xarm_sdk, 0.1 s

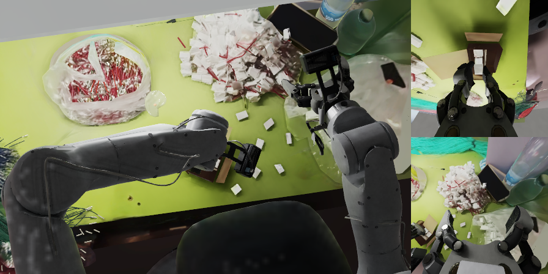R 455 -243 179, 79 12 -60, 15 -99 0, 121. L 335 12 44, 0 0 -100, -87 50 0, 17. Camera 187 32 1277, 15 -3 -99, -19 -98 0
right.set_servo_cartesian([454.6, -243.4, 179.2, -179.8, -53.4, 8.2])
right.set_gripper_position(850)
left.set_servo_cartesian([335.0, 12.3, 44.3, -180.0, 0.3, -120.1])
left.set_gripper_position(118)

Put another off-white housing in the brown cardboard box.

left.set_servo_cartesian([335.2, 11.6, 44.9, -179.9, 0.2, -120.1])
left.set_gripper_position(328)
